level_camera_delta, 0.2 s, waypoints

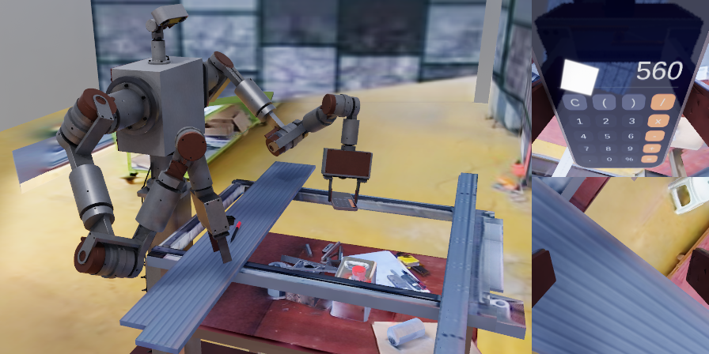R -112 680 1313, 24 97 -7, 33 -15 -93, 84. L 248 710 1741, -9 97 -22, 99 10 2, 78. Camera 985, 0 34 94, 100 0 0

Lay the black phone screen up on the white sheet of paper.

R498501501500500500500 L503499501499498500459
